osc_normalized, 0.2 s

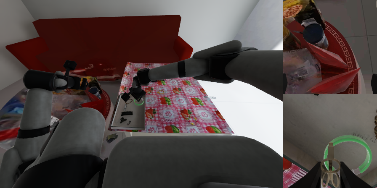R 455 84 84, 0 -1 -100, 77 64 -1, 19. L 478 440 221, 75 11 -65, -2 -98 -19, 89. Base. Camera 64 58 544, 70 0 -72, -1 -100 0

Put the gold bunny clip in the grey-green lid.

[-0.064, 0.280, -0.092, 0.010, 0.018, 0.003, 0.71, 0.000, 0.000, 0.000, 0.000, 0.000, 0.000, -0.98, 0.000, 0.000, 0.000]
